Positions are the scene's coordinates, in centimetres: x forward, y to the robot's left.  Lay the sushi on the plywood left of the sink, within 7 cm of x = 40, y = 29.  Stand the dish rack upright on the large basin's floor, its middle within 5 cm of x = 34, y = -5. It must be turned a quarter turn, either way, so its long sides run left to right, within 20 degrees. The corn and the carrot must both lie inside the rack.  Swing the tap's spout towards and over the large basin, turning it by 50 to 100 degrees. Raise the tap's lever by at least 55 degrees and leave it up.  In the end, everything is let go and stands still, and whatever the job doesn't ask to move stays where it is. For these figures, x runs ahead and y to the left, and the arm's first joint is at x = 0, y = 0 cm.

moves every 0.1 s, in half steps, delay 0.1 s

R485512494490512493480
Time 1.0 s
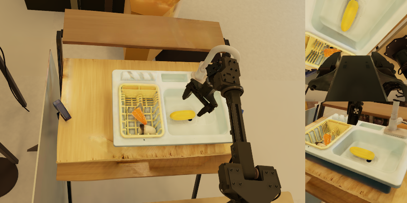C560 R558652331479596483437500577056

R470522484479522488480
R458522483478522487489
R457526482476522485500
R459524481477522484500
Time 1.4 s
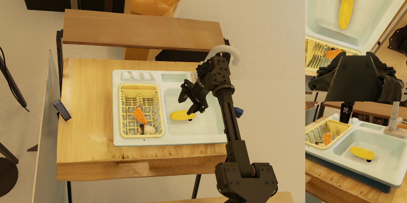C560 R552654330483596478451511587037

R460522484480522483500
R459520485480522483500
R458520487483522483500
R458520487483522483500
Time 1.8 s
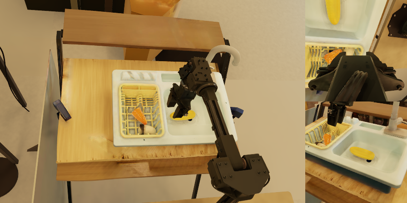C560 R544658327488594469471527592037

R459518485482522484500
R457520484480522483500
R459522485481522482500
R474516489487512491500
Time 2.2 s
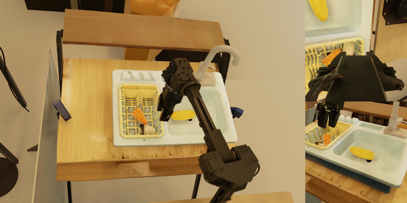C560 R536662325494592461494539592037

R485520490492502497500
R491524491493504495500
R493526493493504495500
R493524493494504498500
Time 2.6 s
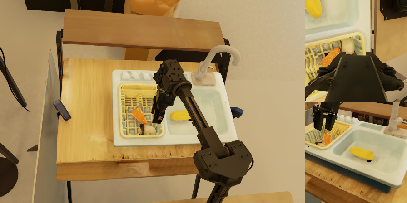C560 R533665325496590458500542591037

R496520492494504498500
R496518492494504498500
R496518492494502498500
R496518492494502498500
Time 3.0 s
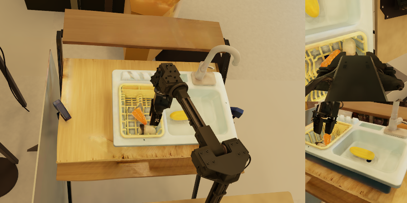C560 R532668324496590456503544590037

R495516494
R497512493
R499506494
R501504496
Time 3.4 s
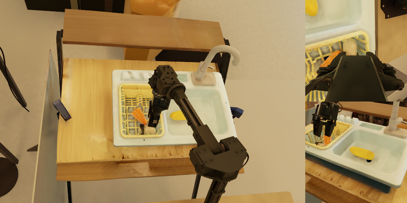C560 R532671324497590456504544589037

R501502496
R499502494
R501502496
R501502496
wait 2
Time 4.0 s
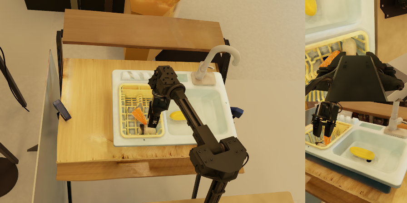C560 R531671324497589455504545589037

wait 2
R503522500
R506544499
R508552499
R508550499501500498500
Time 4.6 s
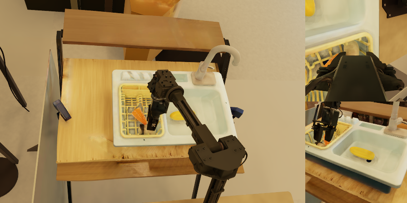C560 R531676323497589454505546589037

R503540495
R500530490
R499518492
R499512494
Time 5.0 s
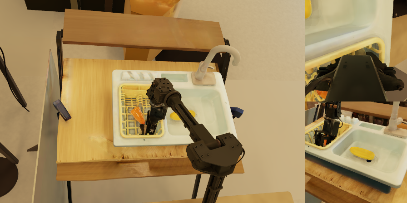C560 R532683322496589455507545589037

R500506497500496500482
R500502497499496502482
R501502498500498500490
R500502500500498500495
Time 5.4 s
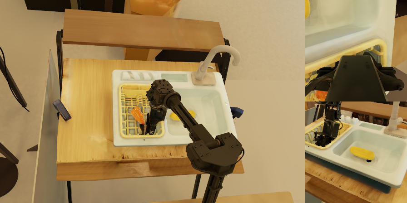C560 R532685322496589455506545589024

R500500500500498500495
R501500498500498500495
R504468512504500501505
R506434526508500499500
R503406524517500500500
R501390520526500499500
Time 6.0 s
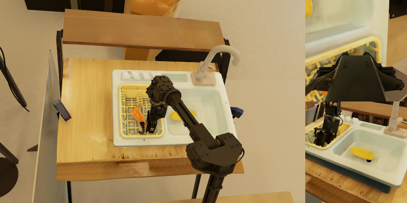C560 R532679323497589454505546589024

R499424512520500499500
R500464507512500501500
R502488501
R500492503
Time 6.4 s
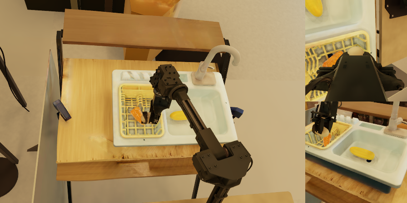C560 R532668325497593463504537593024

R502492504
R503494502
R502494501
R502494501
hold
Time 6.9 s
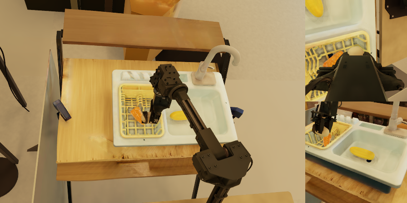C560 R532668325497593463504537593024

hold
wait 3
R475506511506498502500
R449512520512496501500
R431512522514490500500
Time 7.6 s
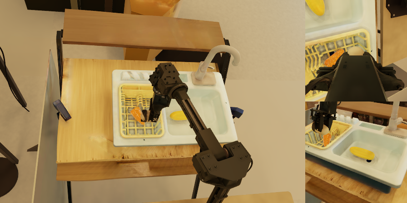C560 R530666326497594467505533594024

R425512520515488503500
R427514520513490502500
R430512519514490500500
R425512520516488499500
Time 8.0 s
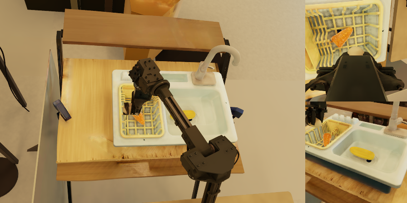C560 R516666331497598478499522598024

R427514520514488500500
R427516517513488499500
R426516518514490498500
R432514516511490498500
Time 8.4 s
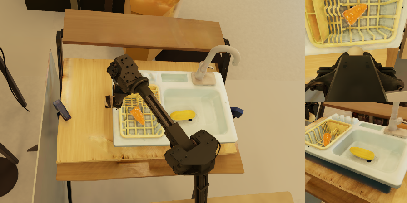C560 R503666335498599490492510599024

R434532514510490500500
R438546518511490498500
R441550517511492498500
R461566509506494499500
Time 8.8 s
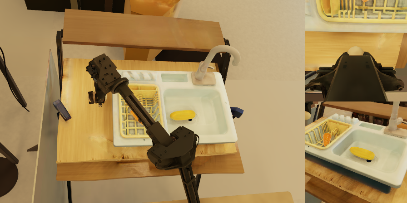C560 R491669339498600500487500599024

R479582502
R493580500496498495500
R498562499496498495500
R498552499
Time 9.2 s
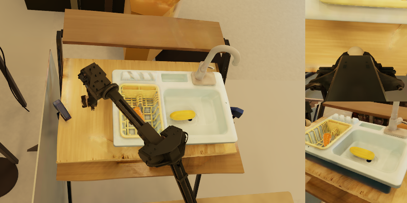C560 R486680341498600502485497599024

R498548499
R500546500
R501542498
R501538498
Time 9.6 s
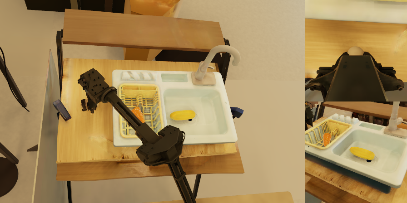C560 R486686341498600502485497599024

R503532500
R503530500
R501532498
R501532498
